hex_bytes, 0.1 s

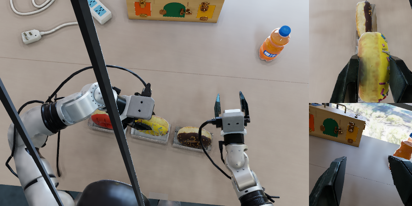R 198 766 250, -1 3 100, 97 -23 2, 52. L -10 760 181, 70 69 -17, -23 -1 -97, 30. Camera 917, 0 96 29, 100 0 0

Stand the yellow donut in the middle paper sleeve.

8008008008008008005D97FB8037FB800800800FFF
